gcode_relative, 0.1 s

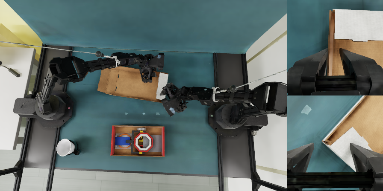R 73 -133 56, 3 47 -88, 74 58 34, 63. L 225 -73 38, -4 -54 -84, -100 5 1, 18. Camera -151 -23 1026, 24 1 -97, 5 -100 0

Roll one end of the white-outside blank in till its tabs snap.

T1 G91 G1 X1.7 Y-0.6 Z-0.1 A-0.2 B-0.4 C3.9 S63.9
T2 G91 G1 X-0.3 Y-0.3 Z0.0 A0.0 B0.0 C0.0 S18.1
